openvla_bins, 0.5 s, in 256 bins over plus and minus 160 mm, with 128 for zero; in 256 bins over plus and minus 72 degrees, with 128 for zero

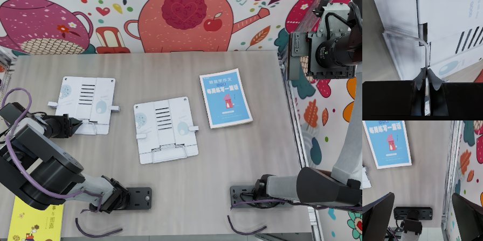R 305 -115 564, -1 -15 99, 100 -2 0, 87. L -373 7 824, 3 -17 98, 4 -98 -17, 3. Camera 810, -1 -35 -94

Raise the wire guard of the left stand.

128 128 128 128 128 128 255 129 129 125 139 128 128 0
